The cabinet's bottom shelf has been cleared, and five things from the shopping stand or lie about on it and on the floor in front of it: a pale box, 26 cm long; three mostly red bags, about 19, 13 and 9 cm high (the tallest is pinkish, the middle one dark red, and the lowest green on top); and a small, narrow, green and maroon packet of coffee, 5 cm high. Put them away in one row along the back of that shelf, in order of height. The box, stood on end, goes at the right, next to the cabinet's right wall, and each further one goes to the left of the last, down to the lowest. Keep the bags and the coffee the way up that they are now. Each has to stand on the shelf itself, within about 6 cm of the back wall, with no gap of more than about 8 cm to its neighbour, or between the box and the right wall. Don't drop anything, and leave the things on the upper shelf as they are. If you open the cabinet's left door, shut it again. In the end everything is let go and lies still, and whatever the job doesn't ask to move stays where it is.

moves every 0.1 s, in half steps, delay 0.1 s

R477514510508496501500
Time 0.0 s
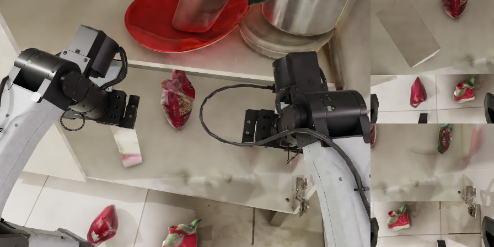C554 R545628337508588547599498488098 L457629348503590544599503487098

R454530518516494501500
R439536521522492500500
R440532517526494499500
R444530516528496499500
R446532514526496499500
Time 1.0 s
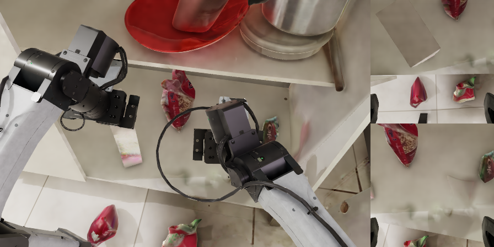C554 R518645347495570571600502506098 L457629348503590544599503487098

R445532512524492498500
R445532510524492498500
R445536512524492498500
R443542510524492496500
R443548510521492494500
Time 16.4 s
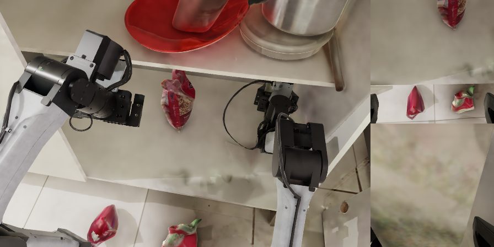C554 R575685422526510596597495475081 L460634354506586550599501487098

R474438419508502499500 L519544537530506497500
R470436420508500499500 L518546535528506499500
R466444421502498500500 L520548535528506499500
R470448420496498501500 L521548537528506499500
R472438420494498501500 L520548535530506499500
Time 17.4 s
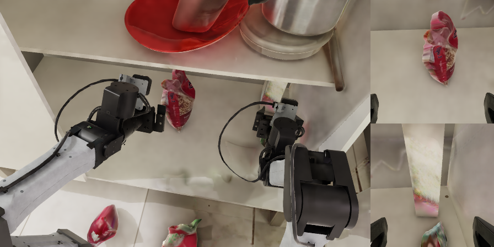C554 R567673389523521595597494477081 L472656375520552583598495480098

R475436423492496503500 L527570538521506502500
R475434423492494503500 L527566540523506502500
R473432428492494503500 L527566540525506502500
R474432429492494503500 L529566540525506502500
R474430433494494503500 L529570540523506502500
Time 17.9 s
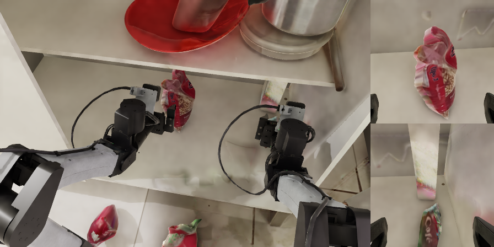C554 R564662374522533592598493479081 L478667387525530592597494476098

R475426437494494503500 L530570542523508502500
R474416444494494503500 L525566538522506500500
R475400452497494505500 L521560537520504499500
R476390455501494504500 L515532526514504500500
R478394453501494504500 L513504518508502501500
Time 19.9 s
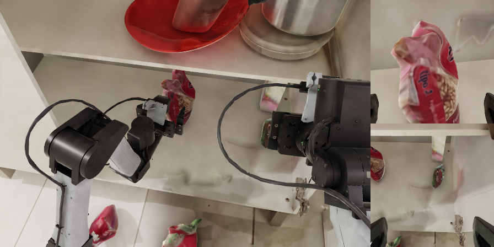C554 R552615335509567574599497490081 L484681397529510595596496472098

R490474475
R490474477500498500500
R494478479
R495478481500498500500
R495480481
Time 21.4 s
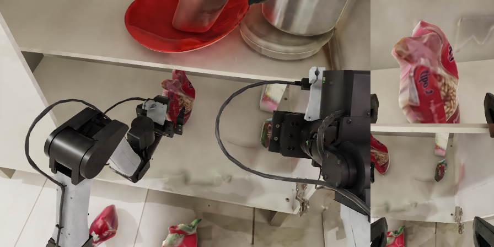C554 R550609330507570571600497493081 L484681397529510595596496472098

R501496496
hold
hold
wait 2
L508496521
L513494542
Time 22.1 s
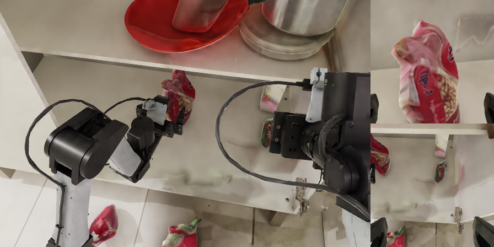C554 R550608329507569572600497493081 L484681397529509595596496472098

L518496560
L518502558
L515506538
L514508532
L513510530
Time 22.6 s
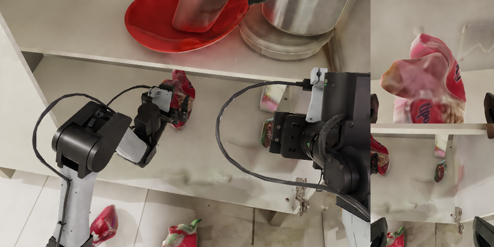C554 R550608329507569572600497493081 L487680408528508596596496472098

L513510530
L512510524
L509508515
L506510511
L506510513
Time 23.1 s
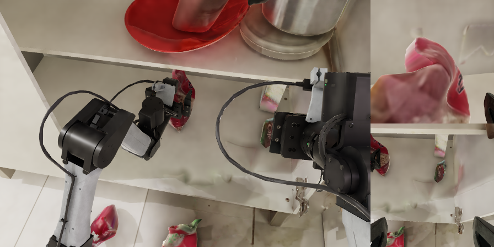C554 R550608329507569572600497493081 L490680414528508596596495472098

L507512515
L507510515
L507510515
L506510509
L505510505
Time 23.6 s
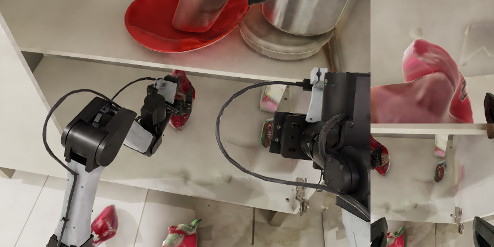C554 R550608329507569572600497493081 L491681417528508596596495472098

L502510502
L502508500
L502508500
L502508500
L502506500
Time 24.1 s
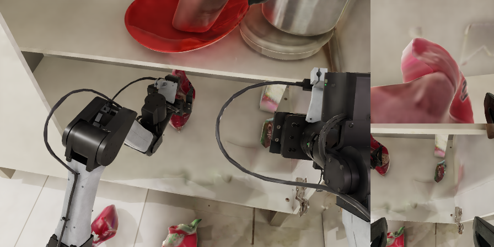C554 R550608329507569572600497493081 L491681417528509596596496472098

hold
hold
hold
L500500500500500502460
L500500500500500502460
L500500500500500502460
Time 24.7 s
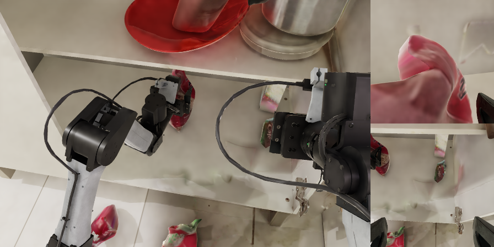C554 R550608329507569572600497493081 L491682417529510595596496471082

L498500500500500502460
L498500500500500502460
L498500500500498502460
L498500500500498500460
hold
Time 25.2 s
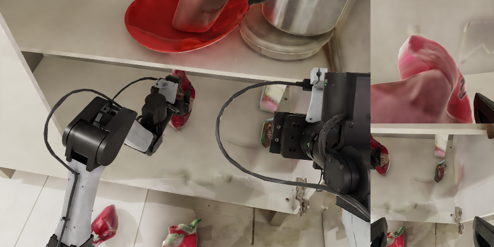C554 R550608329507569572600497493081 L491682417529510595596496471079

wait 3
L500480500
L502460500498500502490
L502436498
L501414496
L519404503510504496490
L539394512517508493490
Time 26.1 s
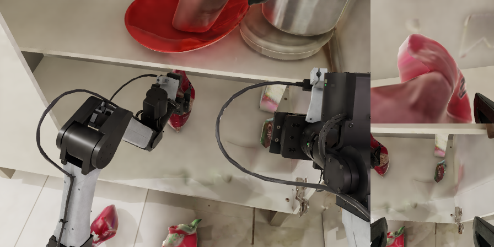C554 R550608329507569572600497493081 L491681417529518594596497471079

L558392520523510490490
L572392526526514487490
L588392529528516485490
L597392530528518483490
L598392528528518483490
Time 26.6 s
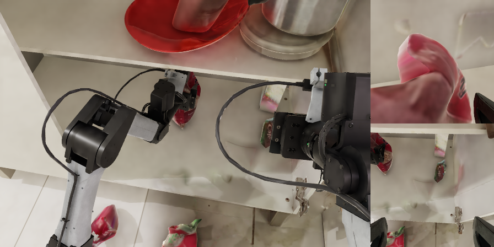C554 R550608329507569572600497493081 L498681421531520593595499468079

L598392526528520483490
L597392524526520483490
L597390522526520483490
L599390521523520482490
L601390519523520482490
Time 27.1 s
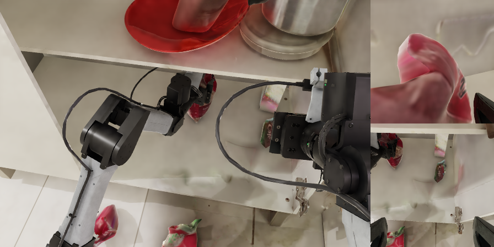C554 R550608329507569572600497493081 L511681428538518591592499461079

L600390517521522482490
L602390515521522482490
L602390513521522482490
L603390510521522482490
L603392507520522484490
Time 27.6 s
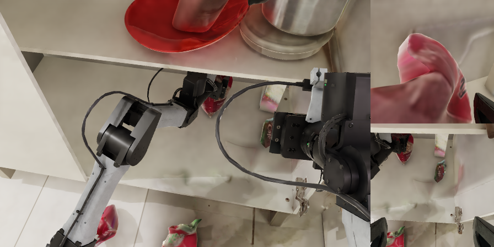C554 R550608329507569572600497493081 L525682433546518587589499454079

L602394505518524485490
L594406502516522485490
L584418502514518485490
L564436495516514485490
L547448488516512485490
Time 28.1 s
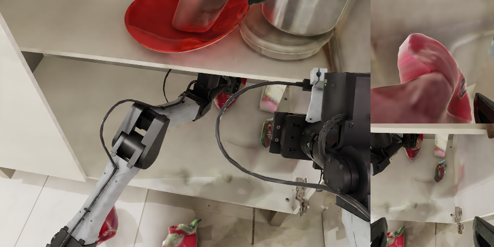C554 R550608329507569572600497493081 L538682438552519583585498447079

L536452486514510485490
L534462486512510488490
L532470484510510488490
L532476484508508490490
L530480485507508491490
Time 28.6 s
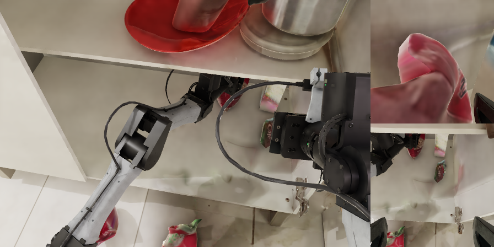C554 R550608329507569572600497493081 L539682438553515583584498446079

L530486485507508493490
L530492485507508493490
L530496485507508493490
L530502485505508493490
L528502483503508495490
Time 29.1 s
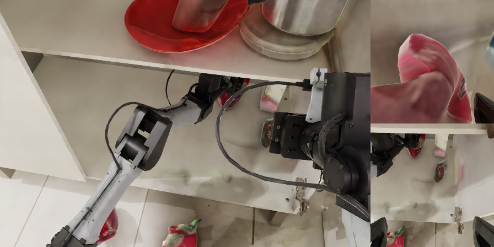C554 R550608329507569572600497493081 L540682439554513583584497446079

L528502483503508495490
L528502483503508495490
L528502483503508495490
L528502483504508497490
L528502483502508498490
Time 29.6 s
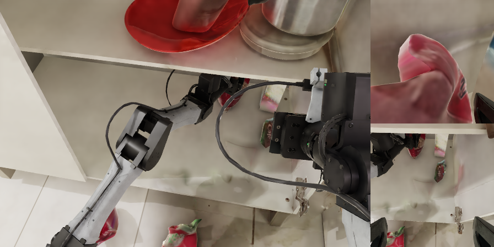C554 R550608329507569572600497493081 L540682439554512583584497446079

L526502483502508498490
L526502483502506498490
L522502484500506498490
L520502486498506500490
L516502487
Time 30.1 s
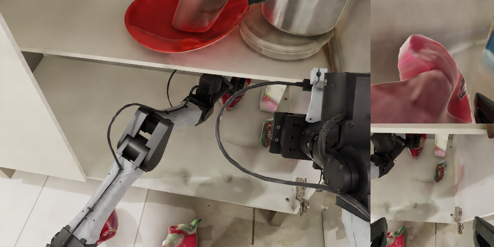C554 R550608329507569572600497493081 L541682438555510583584497445080

L511502492
L505502495
hold
hold
hold
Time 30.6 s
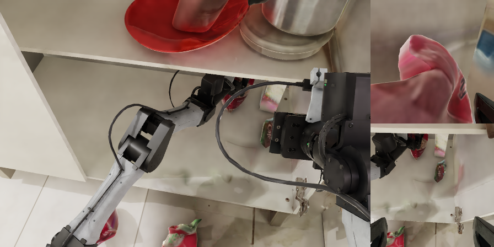C554 R550608329507569572600497493081 L543682437557510582582497443080

hold
L498500500500500500520
L498500500500500500520
L498500500500500500517
L491500506
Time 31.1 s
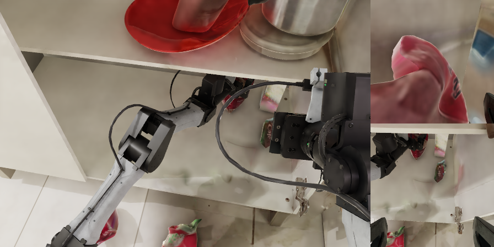C554 R550608329507569572600497493081 L544682436558510581581497442098

L491500506
L491500506
L475500484
L459498460
L445490442
L441452439
L446424448507496495500
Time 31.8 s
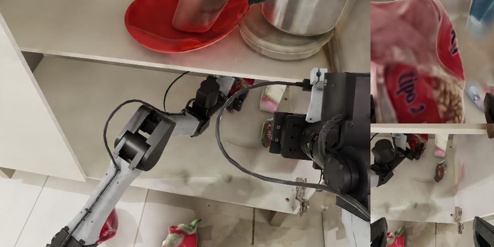C554 R550608329507569572600497493081 L538691428558515580581497442098

L445426451505496495500
L438440448502494498500
L435452450500494500500
L431460453496492503500
L427464454493492505500
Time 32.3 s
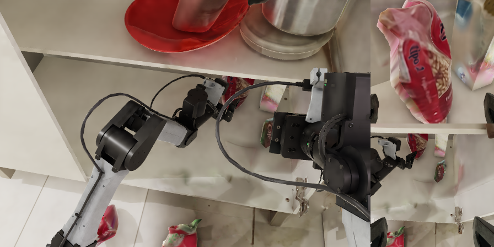C554 R550608329507569572600497493081 L529688414559519579581497441098

L426464458493490505500
L424466460491490508500
L422476459489490508500
L420480461490490510500
L415482464488488510500
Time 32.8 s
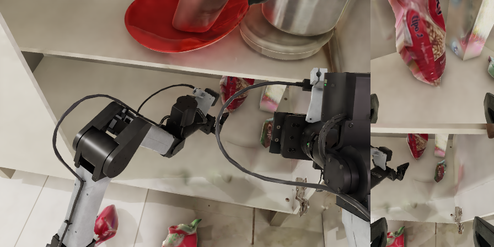C554 R550608329507569572600497493081 L519689400557533576581496441098

L412484462488488510500
L417484466490488510500
L417486464490488510500
L416490462488488512500
L417492464490490512500
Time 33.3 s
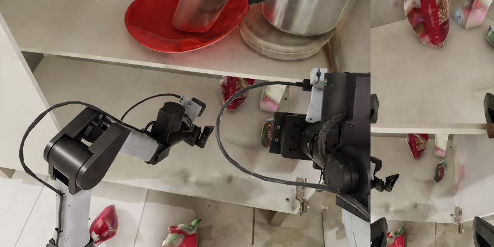C554 R550608329507569572600497493081 L506692388551549571582496443098

L419492463492490512500
L416496460490490514500
L420498459490490514500
L420496461492490514500
L420498459490492514500
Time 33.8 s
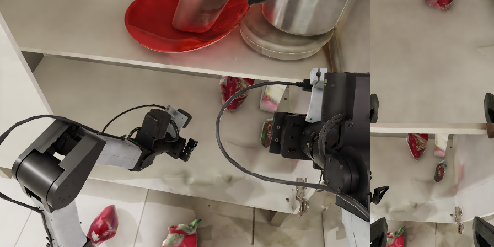C554 R550608329507569572600497493081 L493694376544563564584496446098

L420502459490492514500
L422502459492492514500
L421504457490492514500
L424506458491492516500
L424506458493492516500
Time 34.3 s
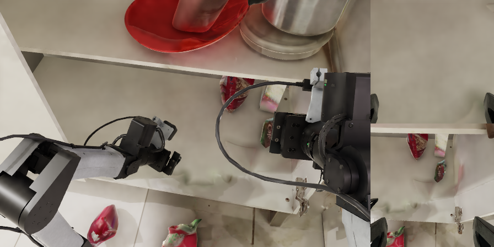C554 R550608329507569572600497493081 L480697364536575555585497448098

L423508454493494516500
L423510454491494516500
L425512454491494516500
L425514454491494516500
L427516454491494516500
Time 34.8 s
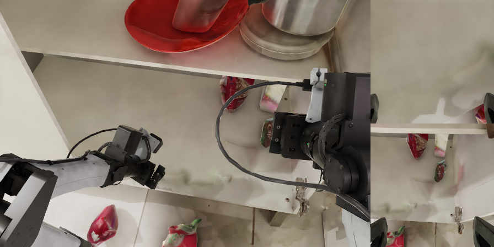C554 R550608329507569572600497493081 L468700353528585546586499449098

L427518454491494516500
L426520450489494516500
L426520450489496516500
L429524451489496516500
L429528451489498518500
